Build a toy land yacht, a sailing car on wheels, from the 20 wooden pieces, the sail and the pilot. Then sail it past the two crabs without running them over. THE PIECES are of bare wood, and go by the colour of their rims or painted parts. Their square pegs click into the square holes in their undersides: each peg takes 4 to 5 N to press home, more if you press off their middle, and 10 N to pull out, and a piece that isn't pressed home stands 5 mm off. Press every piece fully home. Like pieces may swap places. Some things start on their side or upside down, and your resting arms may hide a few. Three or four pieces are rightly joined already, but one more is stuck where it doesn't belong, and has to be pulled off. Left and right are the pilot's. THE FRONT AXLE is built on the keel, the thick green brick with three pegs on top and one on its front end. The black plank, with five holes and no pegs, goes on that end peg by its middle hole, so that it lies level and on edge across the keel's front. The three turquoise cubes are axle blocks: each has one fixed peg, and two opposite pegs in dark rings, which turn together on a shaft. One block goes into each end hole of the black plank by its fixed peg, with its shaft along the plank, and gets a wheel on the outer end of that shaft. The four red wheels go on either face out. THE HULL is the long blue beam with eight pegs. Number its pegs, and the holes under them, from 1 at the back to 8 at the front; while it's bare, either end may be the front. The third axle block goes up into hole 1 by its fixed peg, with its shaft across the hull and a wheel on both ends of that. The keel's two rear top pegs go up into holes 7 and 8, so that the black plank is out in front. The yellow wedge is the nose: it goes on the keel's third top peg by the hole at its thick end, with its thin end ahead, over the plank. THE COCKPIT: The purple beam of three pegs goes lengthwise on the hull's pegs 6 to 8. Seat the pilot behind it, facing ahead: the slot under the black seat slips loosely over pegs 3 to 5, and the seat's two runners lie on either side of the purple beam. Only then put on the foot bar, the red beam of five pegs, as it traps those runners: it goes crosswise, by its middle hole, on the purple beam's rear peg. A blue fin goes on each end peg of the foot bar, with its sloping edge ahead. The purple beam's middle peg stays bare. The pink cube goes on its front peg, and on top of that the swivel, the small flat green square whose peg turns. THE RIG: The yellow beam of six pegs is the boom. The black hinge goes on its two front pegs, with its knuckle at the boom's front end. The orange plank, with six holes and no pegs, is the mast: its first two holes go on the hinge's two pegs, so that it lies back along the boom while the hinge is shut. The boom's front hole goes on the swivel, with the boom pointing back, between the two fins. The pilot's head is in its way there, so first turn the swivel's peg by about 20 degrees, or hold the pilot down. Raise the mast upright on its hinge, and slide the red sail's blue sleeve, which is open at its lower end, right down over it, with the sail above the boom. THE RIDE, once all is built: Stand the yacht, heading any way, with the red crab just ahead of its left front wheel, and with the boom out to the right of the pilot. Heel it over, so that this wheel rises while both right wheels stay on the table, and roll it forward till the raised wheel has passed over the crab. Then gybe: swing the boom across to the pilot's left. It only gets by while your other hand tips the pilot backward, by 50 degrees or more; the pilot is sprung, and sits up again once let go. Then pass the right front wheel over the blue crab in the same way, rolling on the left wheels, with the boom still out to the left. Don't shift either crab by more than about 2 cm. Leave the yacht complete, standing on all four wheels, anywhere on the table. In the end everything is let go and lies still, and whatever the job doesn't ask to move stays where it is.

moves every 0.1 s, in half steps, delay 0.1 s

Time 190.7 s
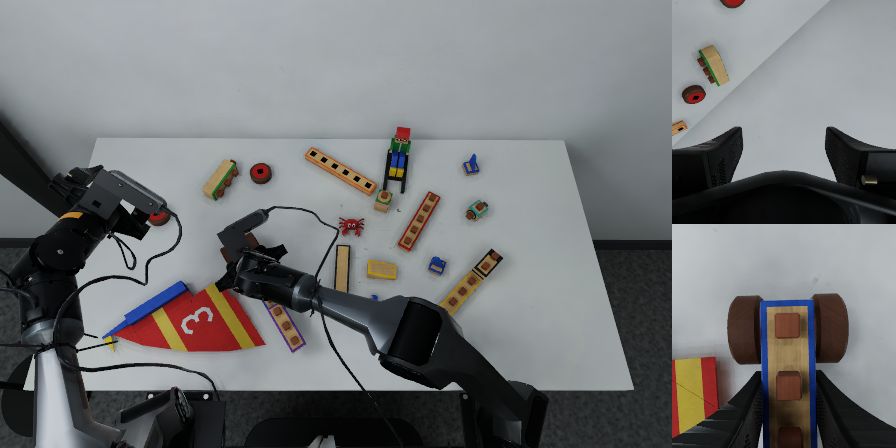C565 R453702322473588540584502554031 L409647336496554584423445532072

R437496531502468505490 L477446484516492510500
R439496530502466505490 L488468492510496507500
R442496527505464506490 L495486498
R447494524506464508490 L496490502
R465492514505474506490 L498490501
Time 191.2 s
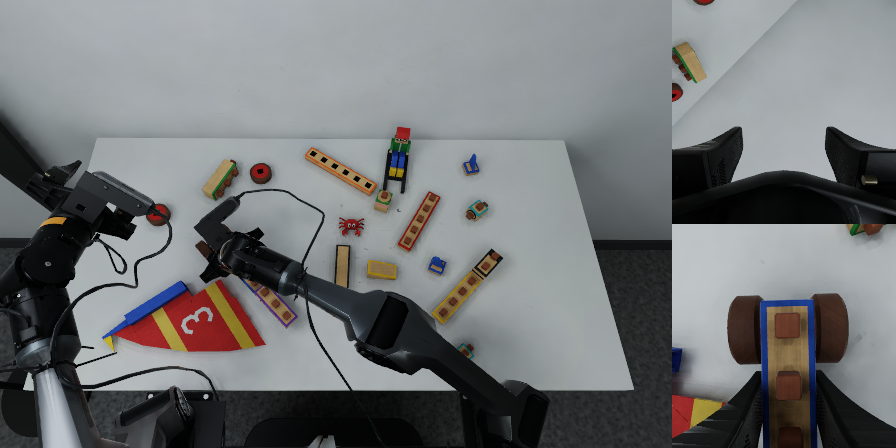C565 R441705328462586534570503571031 L406640333491548587425439525072

R472490511505474506490 L498490501
R472488511506474508490 L498492501
R476484511503480507490 L499492503
R480484509506480508490 L499492503
R481484506506480508490 L499492503
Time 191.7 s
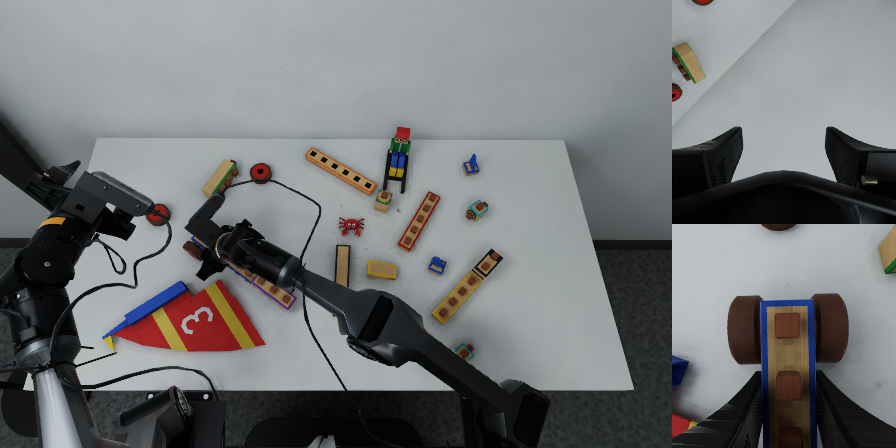C565 R436707330454583530558502582031 L406640333491548587425439525072

R485490505502484504490 L499492503
R488488503502490505490 L499492503
R495488502502494504490 L499492503
R498490501 L499492503
R499488503 L499492503
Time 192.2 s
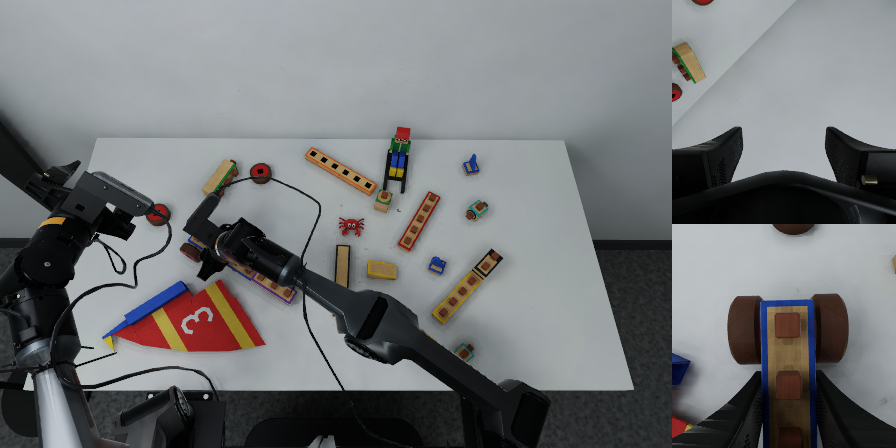C565 R434708330451583528552502585031 L406640333491548587425439525072

R499488503 L499492503
R499490503 L499492503
R499490503 L498494501
R499488503 L498494501
R497488503 L498494501
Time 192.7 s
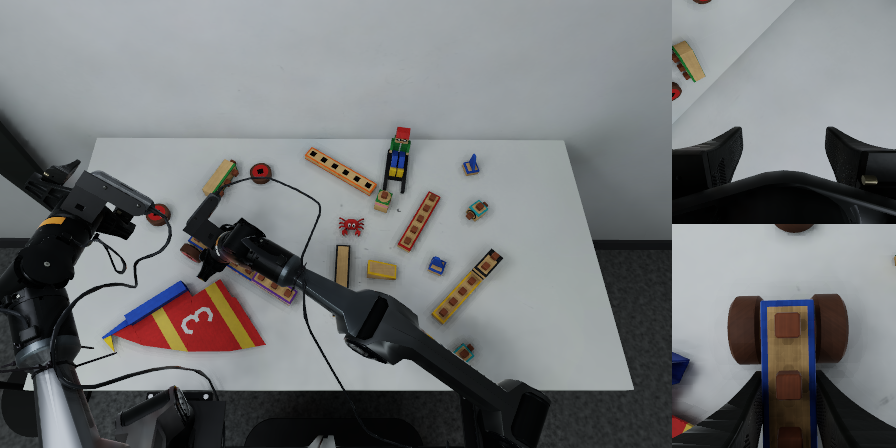C565 R434708330451583528552502586031 L406640333491547588425439525072

R497486503 L498494501
R497484503 L498494501
R497486503 L498496501
R497486503 L498496501
R497484503 L498494501
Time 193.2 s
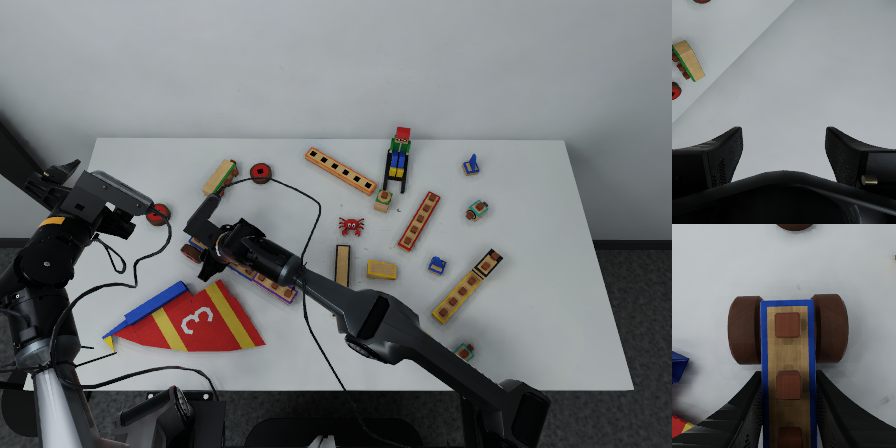C565 R434708330451583527552502586031 L406640333491547588425439525072

R497486503 L498496501
R497486503 L498496501
R497486503 L498496501
R497486503 L498496501
R497486503 L498496501
R497484503 L498496501
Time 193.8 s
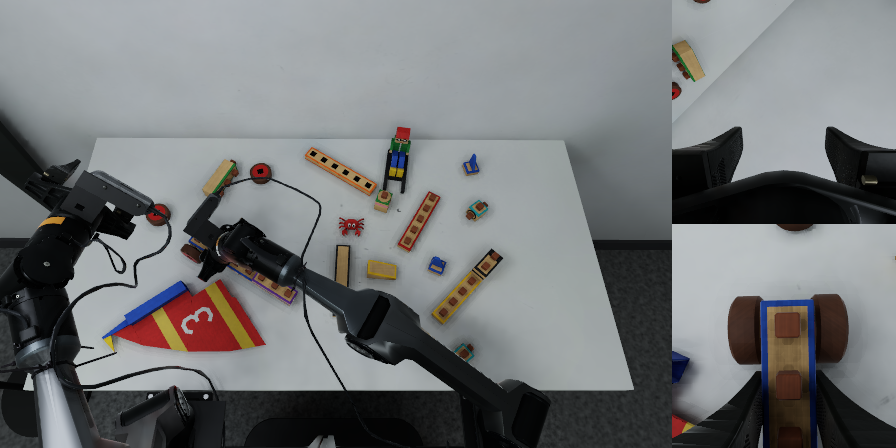C565 R434708330451583527552502586031 L406640333491547588425439525072

R497486503 L498496501
R497486503 L498496501
R497486503 L498496501
R497486503 L498496501
R497486503
R497486503
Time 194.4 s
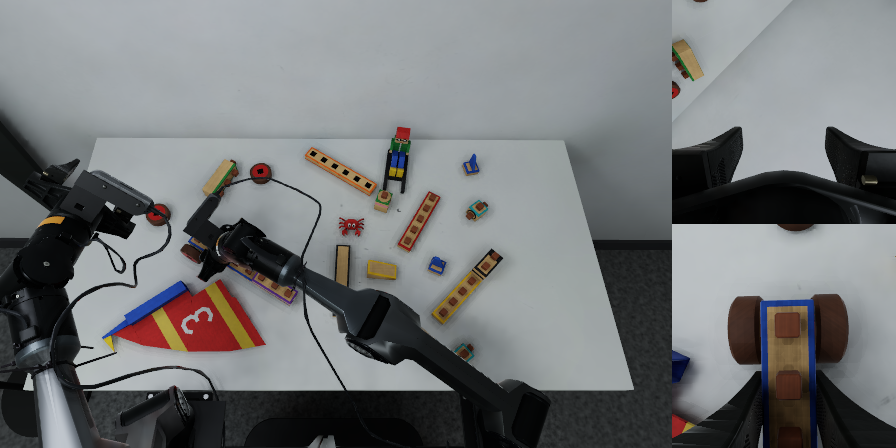C565 R434708330451583527551502586031 L406640334491547588425439525072

R497486503
R498486505
R494474507502500505490
R490462507502500510490
R491474504500500504490
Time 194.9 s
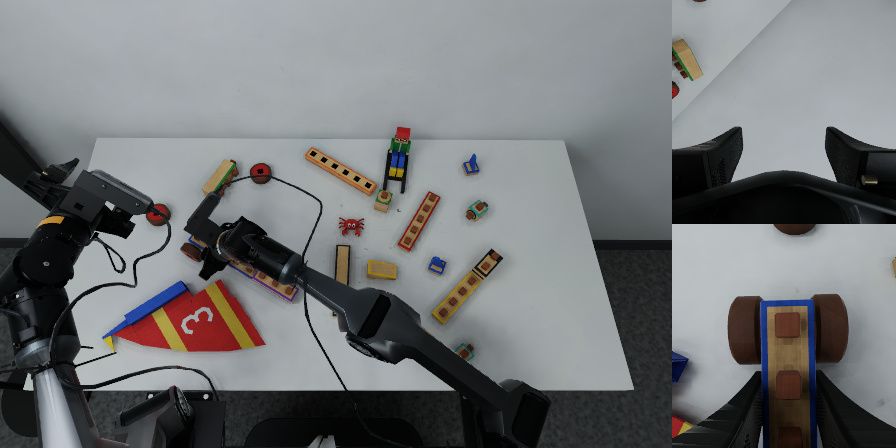C565 R434707331450582528550502586031 L406639334491547588425439524072

R499498498
R502508495
R504512494
R502506495
R500500496
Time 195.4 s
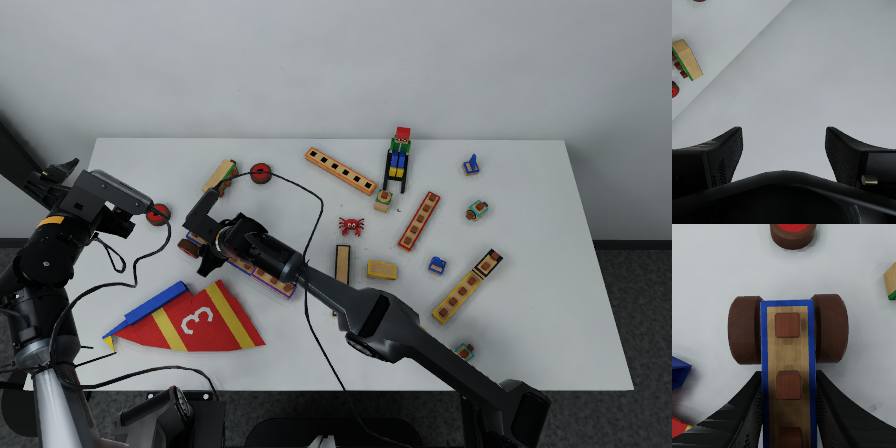C565 R434705332449581528550502587031 L406639334490547588425439524072

R500500496
R500500496
R498500496
hold
hold
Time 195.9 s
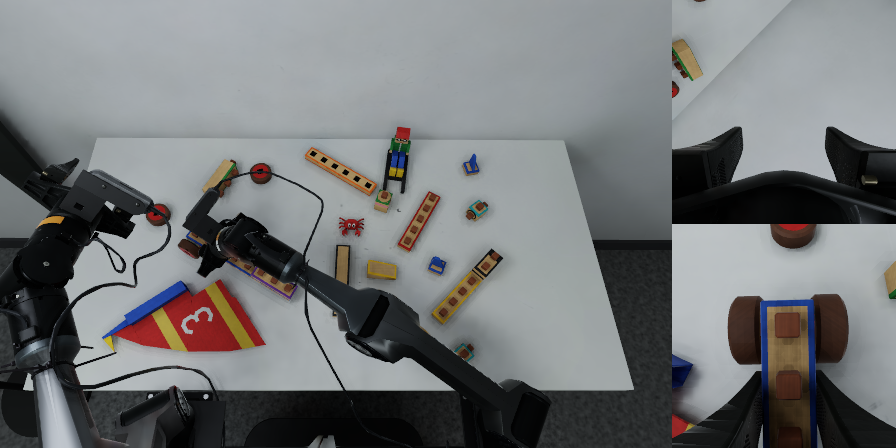C565 R434705332449581528550502587031 L406639334490546588425439524072

hold
R504500498497506499490
R508500498497512499490
R517500494497516497490
R523498494498520496490
R527494492500518500490
R523484487504516505490
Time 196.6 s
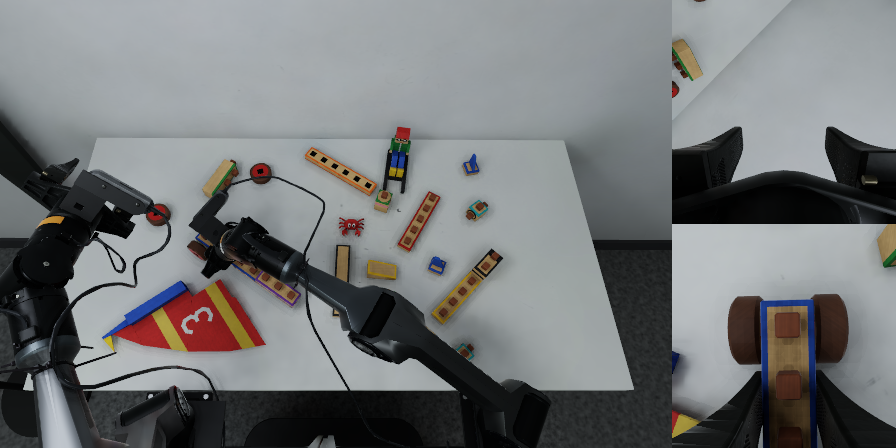C565 R438708331455585528558503581031 L406639334490546588425439524072

R521482488504514505490
R519484489504512505490
R509484491504506505490
R500490496504502505490
R495498498
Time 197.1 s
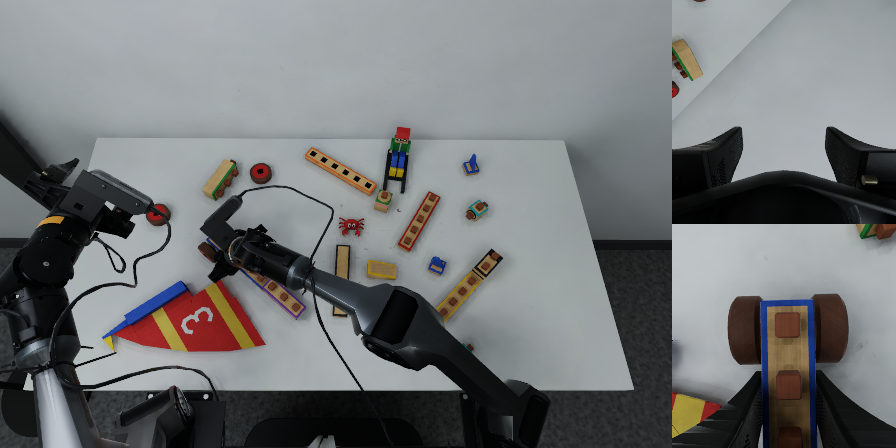C565 R443707329458585532565503576031 L406639334490546588425439524072

R495500498
R495502498
R495504498
R497506497
R498508496
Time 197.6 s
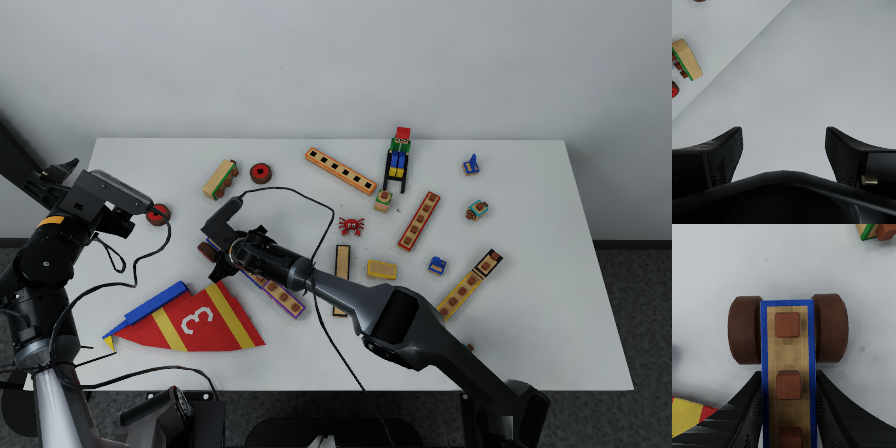C565 R443708329456584533565504576031 L406639334490546588425439524072

R500508496
R500508496
R502508495
R502508495
R501508493
R501508493
R502508495499500498523
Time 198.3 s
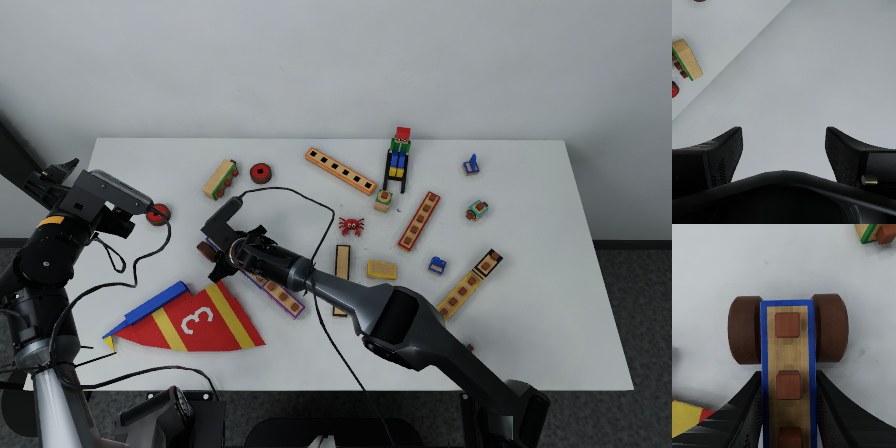C565 R442708330456583534565503576031 L406639334490546588425439524072

R501508493499500498523
R501508493499500498515
R502508495
R502508495
R501508493
R502508495
R502508495
R501508493
R501508493
R502508495
R502508495
R501508493
R502508495
R502508495
R502508495
R501508493
R501508493
R502508495
R502508495
R502508495
R502508495
R502508495
R500506496
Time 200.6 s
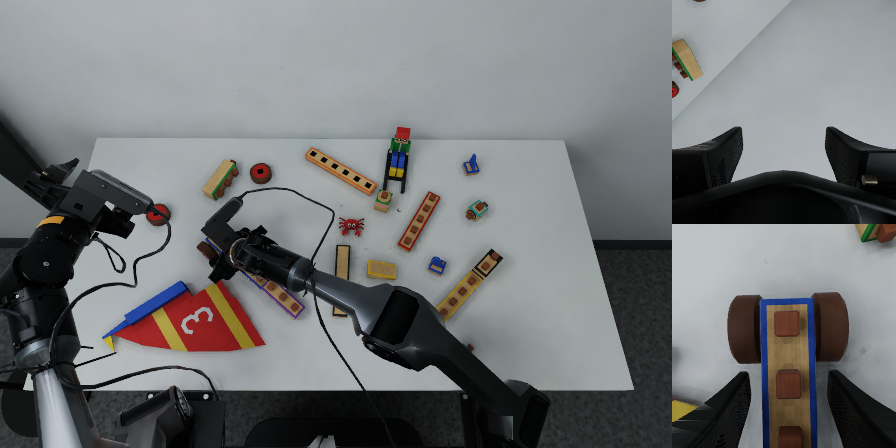C565 R442709329456583534565504576053 L406639334490546588425439524072

R500502496
hold
hold
hold
hold
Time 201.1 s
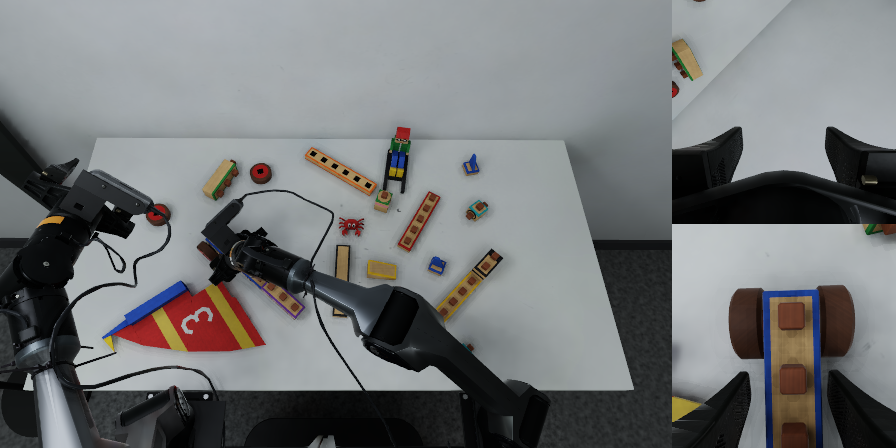C565 R443710329457584533565503576053 L406639334490546588425439524072

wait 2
R511470491
R525442482
R538426472505492496500
R546424466508484490500
R544452467511474482500
R542482472514466474500
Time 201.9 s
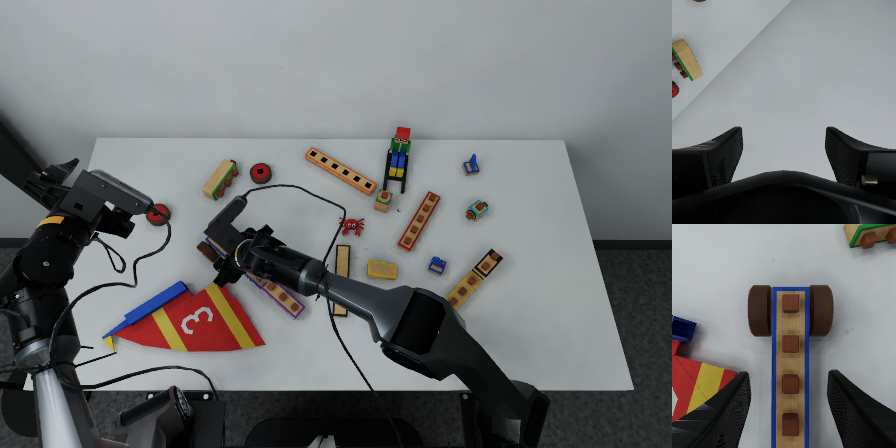C565 R448697324456583534562500579053 L406639334490546588425439524072

R539502475515460471500
R540508477515460469500
R541502479515458471500
R539496480515458471500
R538494478514458474500
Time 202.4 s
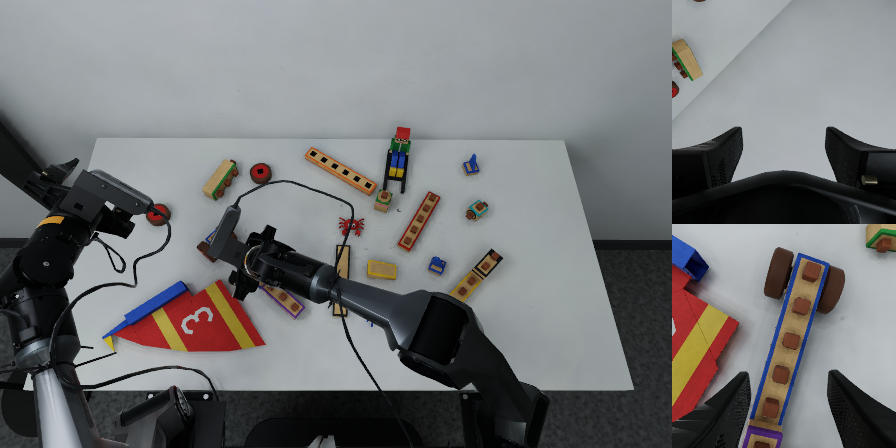C565 R455696319461587532537483591053 L406639334490546588425439524072

R538494478514458474500
R540496477514458474500
R541496479514458474500
R541496479514458472500
R541496479514458472500
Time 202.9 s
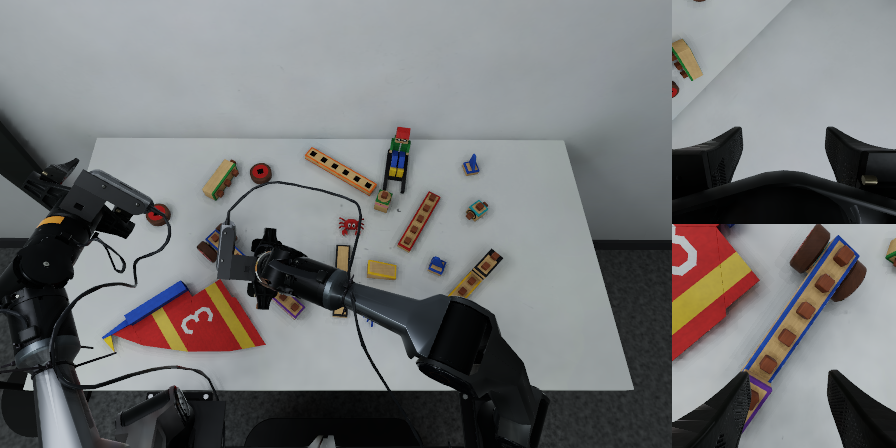C565 R463694314466589530506470595053 L406639334490546588425439524072

R543496478514458472500
R544498480512458473500
R545500479512458473500
R545502479512456473500
R545502477512456473500
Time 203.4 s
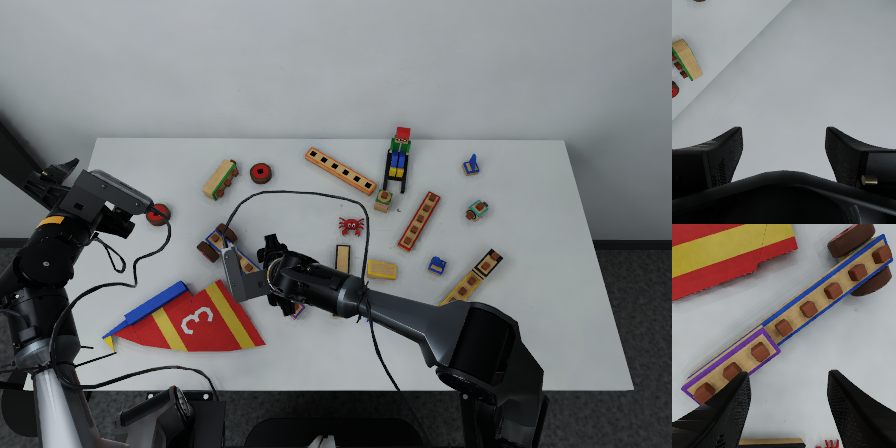C565 R471692310471591529474463589053 L406639334490546588425439524072

R545504477511456471500
R547506478509458472500
R547510478509458472500
R550512479506458471500
R549514478506458471500
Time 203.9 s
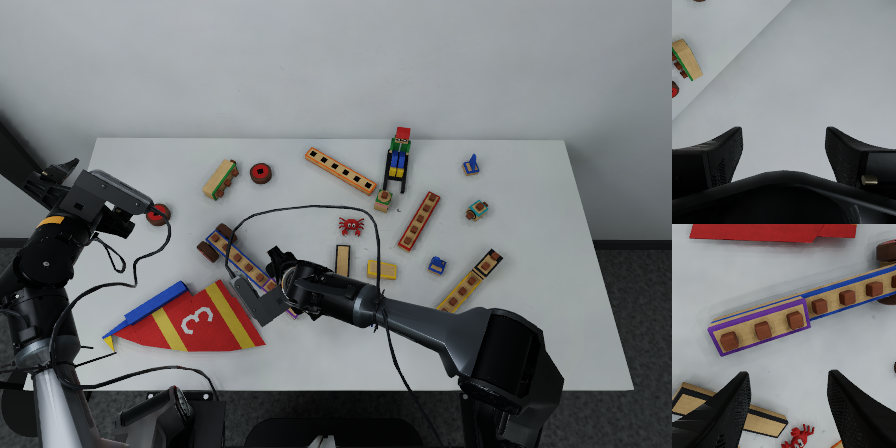C565 R479692306477593528443463574053 L406639334490546588425439524072

R549516478506458471500
R551518477506458469500
R552522479504458470500
R554524478503458468500
R554526478501458469500
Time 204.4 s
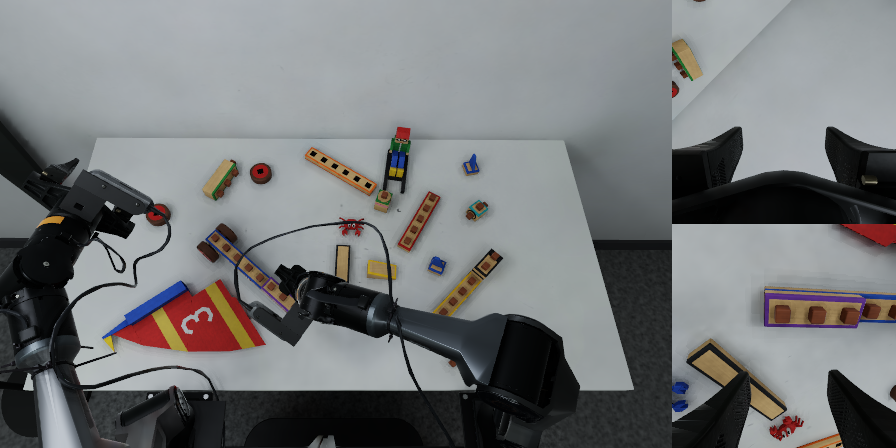C565 R488695302485595527419472552053 L406639334490546588425439524072

R555528477500458467500
R555530477498458468500
R557532476498458468500
R555536477497460469500
R551534481497466470500
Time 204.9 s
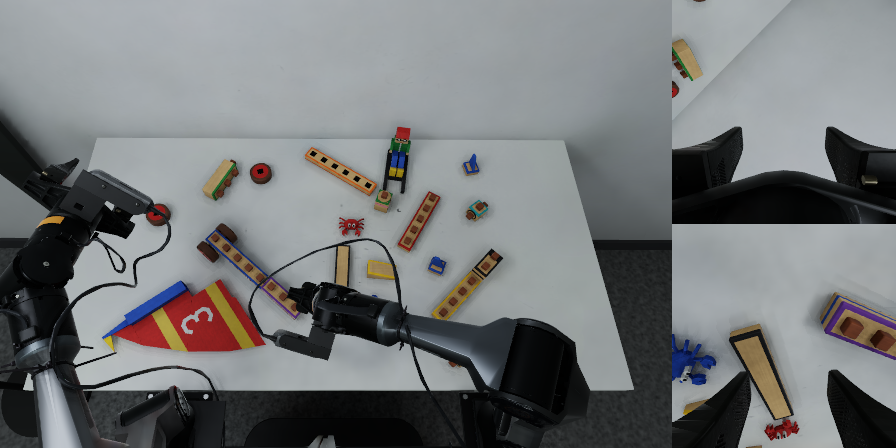C565 R498699298494597525404488526053 L406639334490546588425439524072

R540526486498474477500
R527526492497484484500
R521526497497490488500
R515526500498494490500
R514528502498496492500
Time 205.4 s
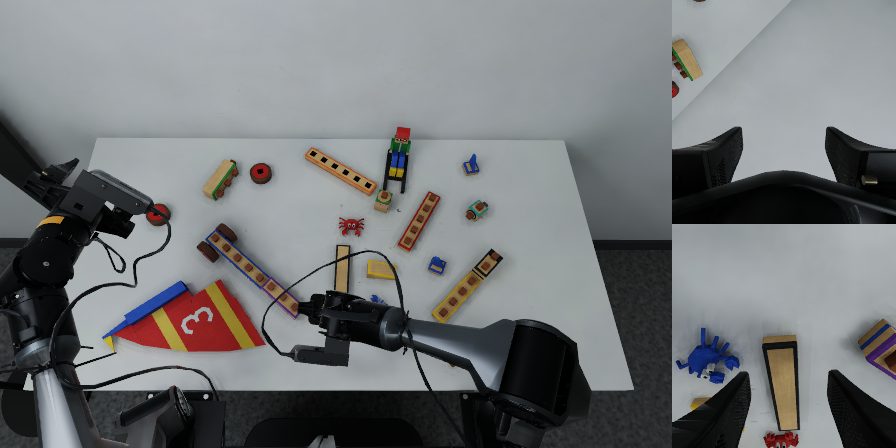C565 R504703296501597524401498512053 L406639334490546588425439524072

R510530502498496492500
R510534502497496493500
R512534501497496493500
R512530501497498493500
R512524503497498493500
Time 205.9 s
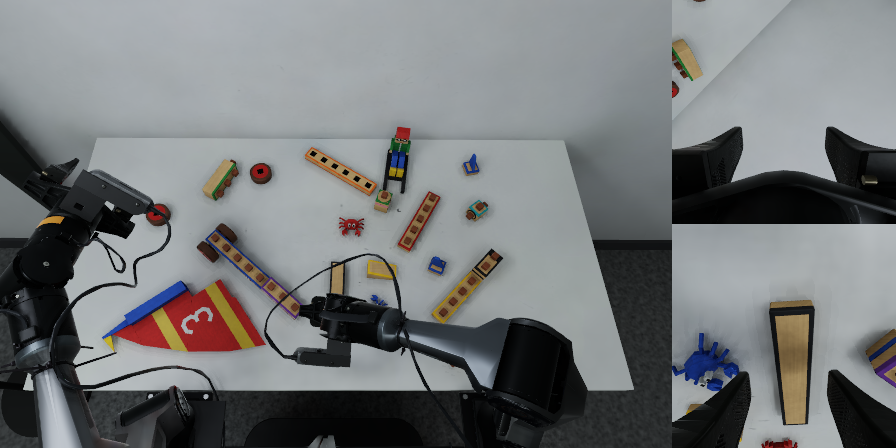C565 R504706296501597524400499510053 L406639334490546588425439524072

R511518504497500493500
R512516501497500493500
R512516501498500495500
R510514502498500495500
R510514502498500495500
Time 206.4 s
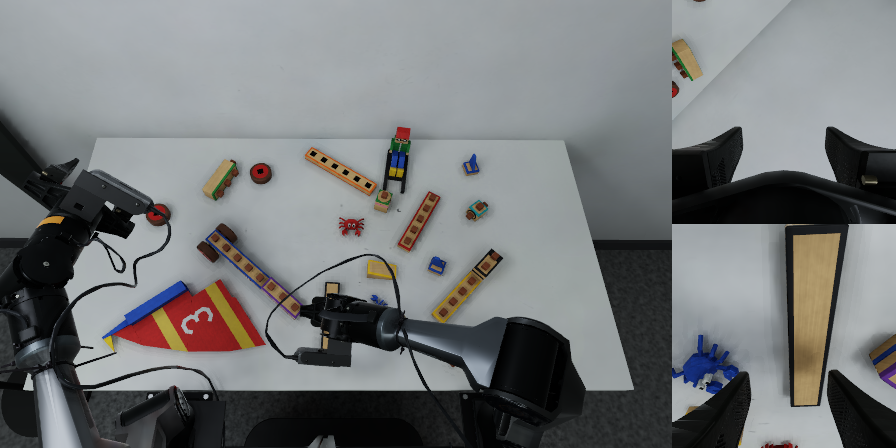C565 R504707296501597524400499510053 L406639334490546588425439524072

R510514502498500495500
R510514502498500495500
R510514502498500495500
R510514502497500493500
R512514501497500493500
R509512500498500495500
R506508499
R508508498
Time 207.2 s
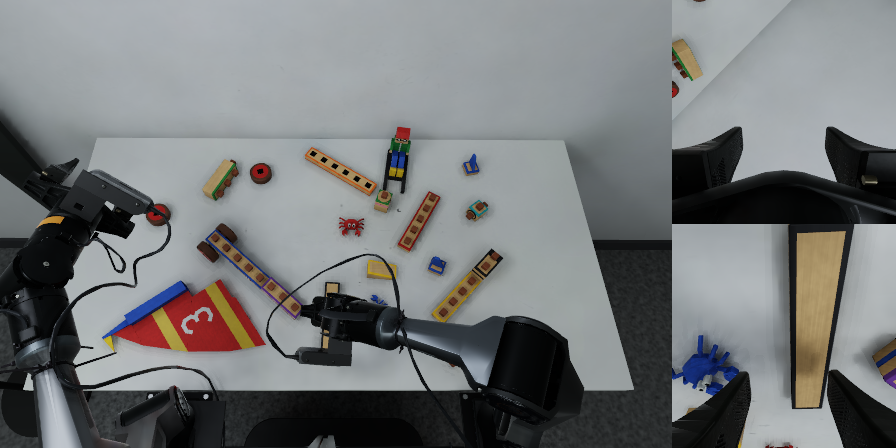C565 R505708297502597523400500509053 L406639334490546588425439524072

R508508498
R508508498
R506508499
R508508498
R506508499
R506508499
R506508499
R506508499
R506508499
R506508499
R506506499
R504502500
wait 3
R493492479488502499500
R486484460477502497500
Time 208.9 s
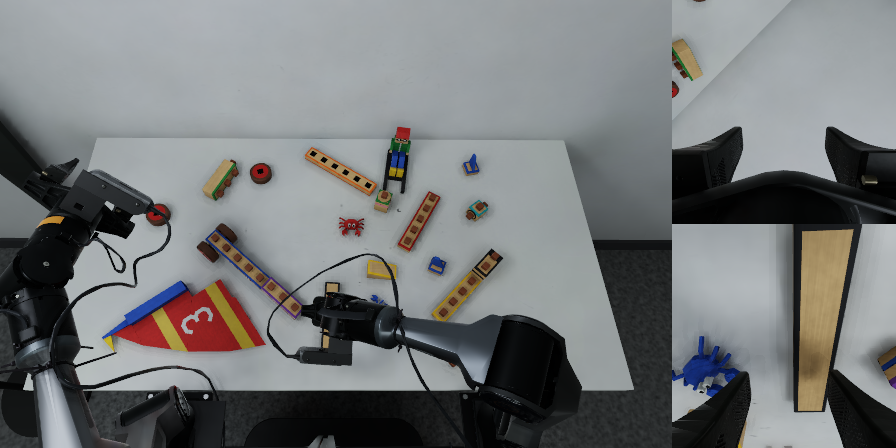C565 R505709297503597523400501509053 L406639334490546588425439524072

R480476447469502499500
R479476448470500501500
R481480454474498501500
R485484467481498502500
R489498476487500501500
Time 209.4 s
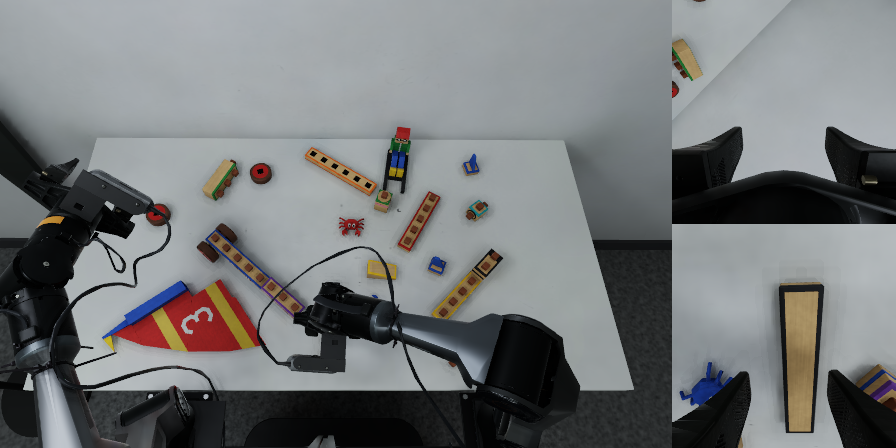C565 R502705289504600506400503509053 L406639334490546588425439524072

R491508484492500502500
R492512488494500501500
R491514491494500501500
R491514491495500502500
R491514491495500502500
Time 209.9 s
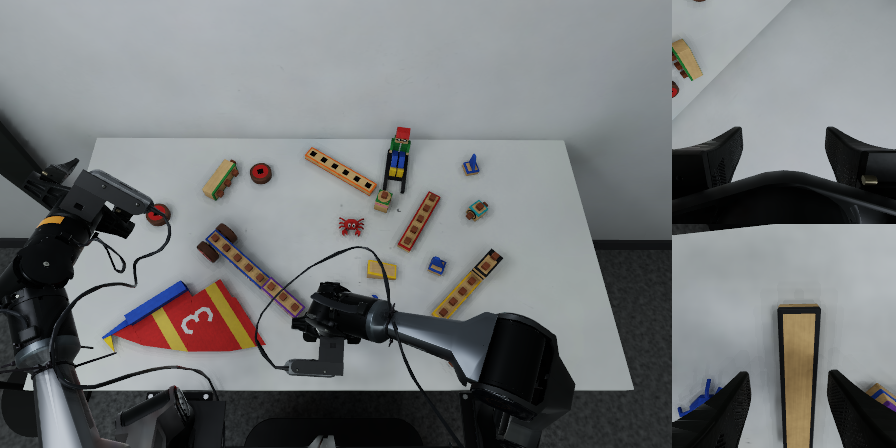C565 R501707286504600500400504508053 L406639334490546588425439524072

R492512493
R493508494
R494504496
R497502497
R497502497
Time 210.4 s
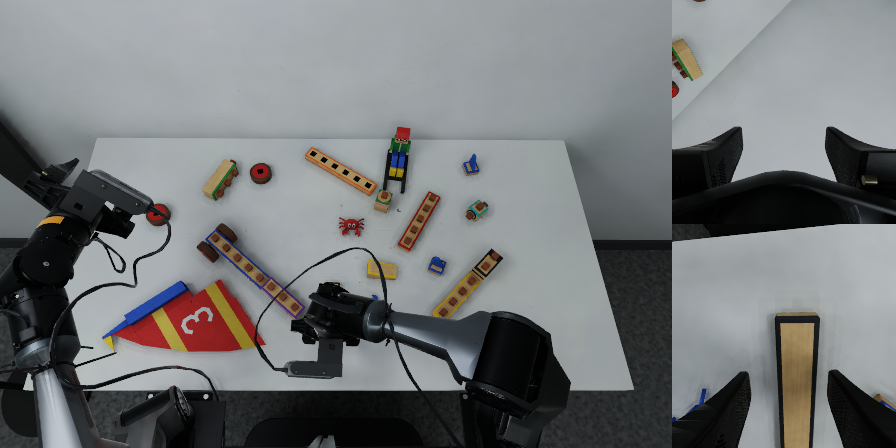C565 R501708285504600498400504508053 L406639334490546588425439524072

R497500497
R495500498
R495500498
R495500498
R495500498
R495500498
R495500498
R497500497
R497500499
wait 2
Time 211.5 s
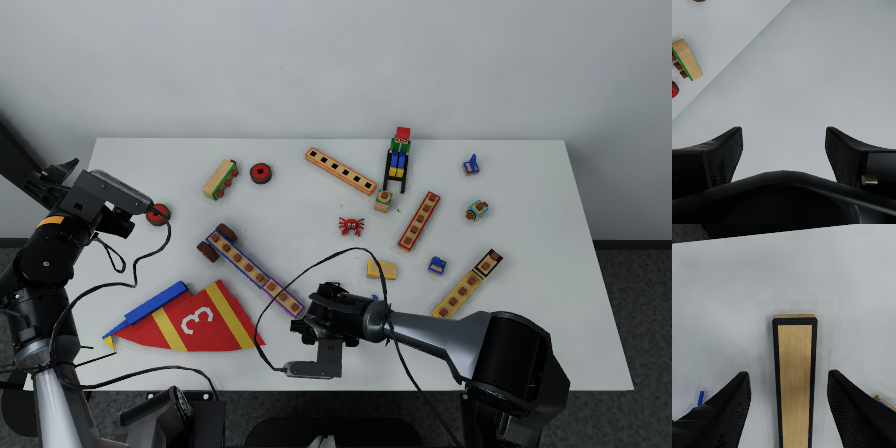C565 R501709285504600498400504508053 L406639334490546588425439524072

hold
R495508498
R491516500499500503500
R491516500
R494514501
R499516498
R501514497
R504516498
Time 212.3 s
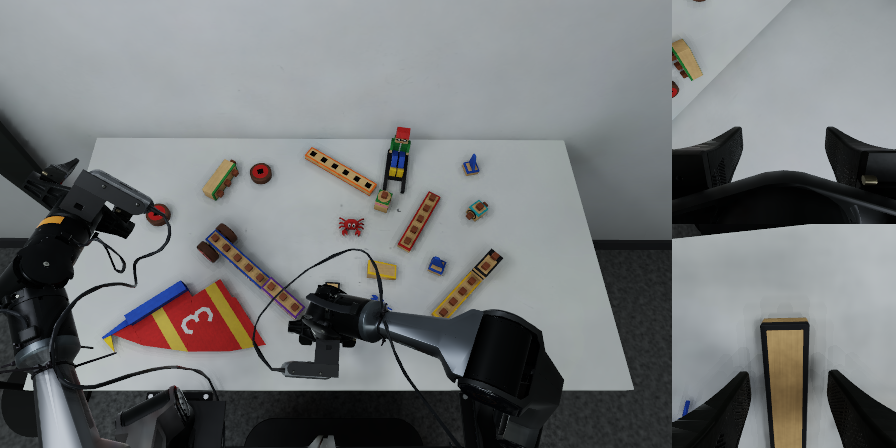C565 R499712285502600498400502509053 L406639334490546588425439524072

R502514499
R502514499
R502510499
R504506498
R504504498
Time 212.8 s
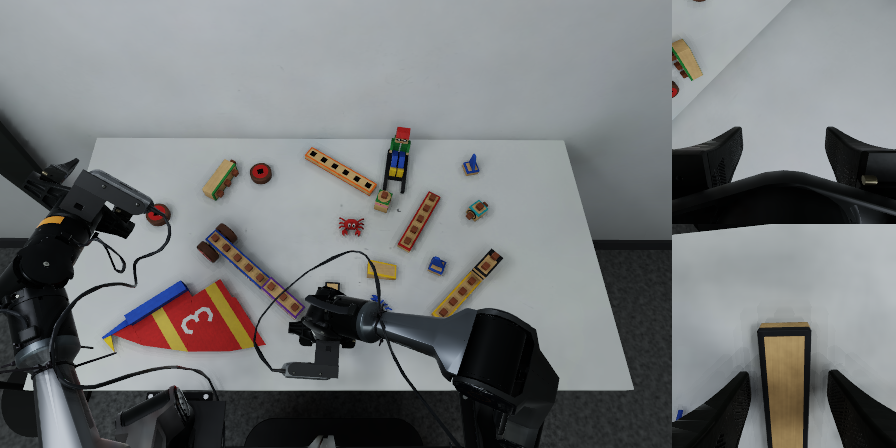C565 R499714285502600498400502509053 L406639334490546588425439524072

R504504498
hold
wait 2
R502502499499500498464
R502500499499500498464
R502500499499500498479
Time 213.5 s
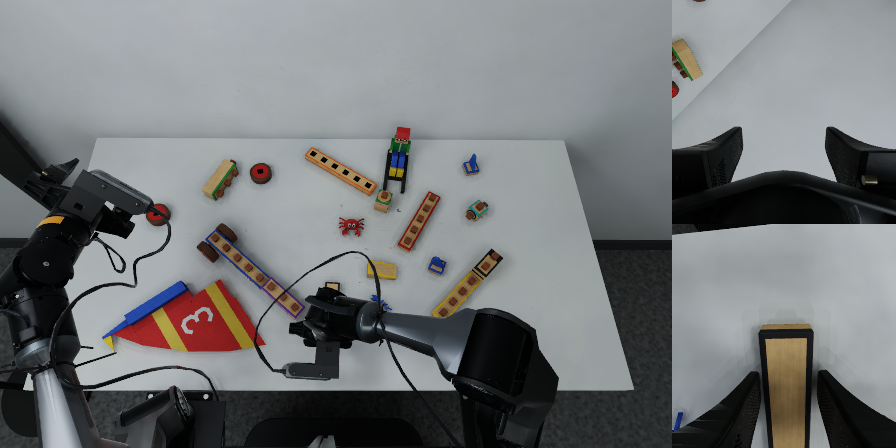C565 R499715285502600497400502509035 L406639334490546588425439524072

R500498500500500500487
R500498500500500500487
R500500500500500500487
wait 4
R507466506500502500490
R514436511500506500490
R537426523501512502490
R553430535502518504490
R568442539502522504490
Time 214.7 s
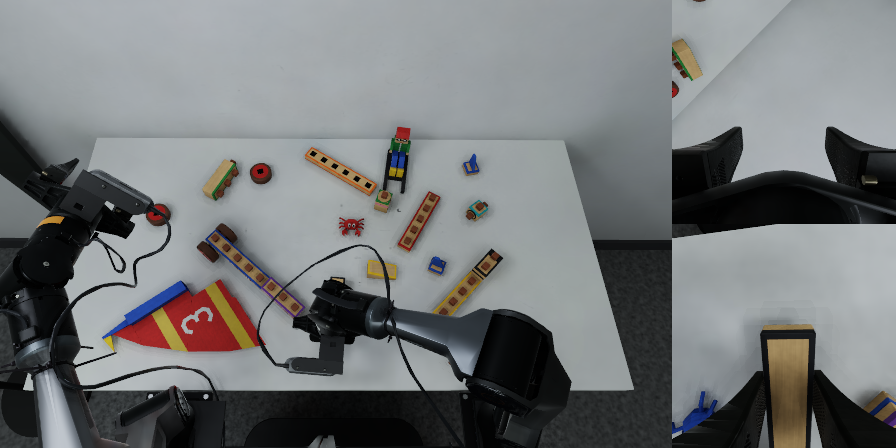C565 R502708287502600497401502512030 L406639334490546588425439524072

R553464524500516500490
R557466518500516500490
R564464519501520502490
R579460523503524501490
R557468518503518501490
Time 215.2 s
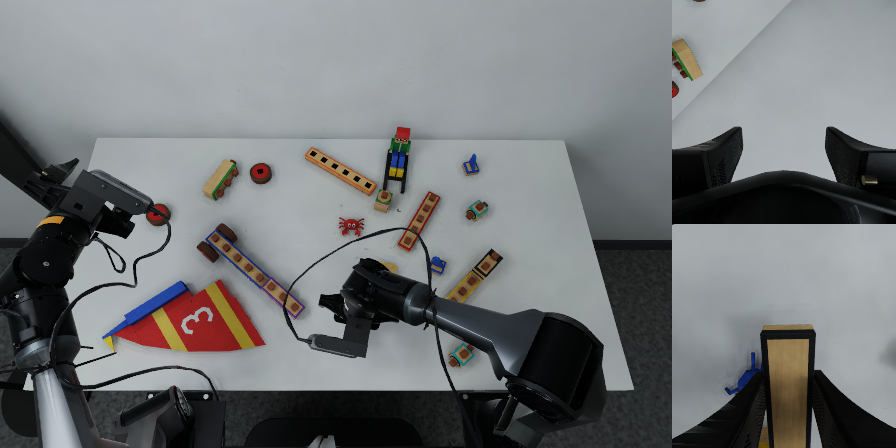C565 R514701293500600498403500525030 L406639334490546588425439524072

R560472512503518501490
R569470512503522501490
R585466514503526501490
R561472509503520501490
R563476502503520501490
